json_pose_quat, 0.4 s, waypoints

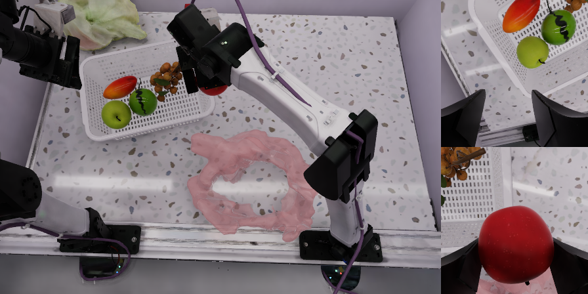R 365 24 187, 55 11 -83, 26 -96 5, 75. L 338 359 224, 40 -10 -91, -26 -96 0, 63. Camera -26 -13 798, 34 2 -94, 3 -100 -1
{"right": {"position": [0.365, 0.024, 0.187], "rotation": [0.015, -0.946, -0.134, -0.294], "gripper": 0.075}, "left": {"position": [0.338, 0.359, 0.224], "rotation": [0.026, 0.969, -0.131, 0.207], "gripper": 0.063}}

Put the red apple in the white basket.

{"right": {"position": [0.384, 0.099, 0.155], "rotation": [-0.006, -0.933, -0.132, -0.335], "gripper": 0.035}, "left": {"rotation": [0.026, 0.969, -0.131, 0.208], "gripper": 0.064}}
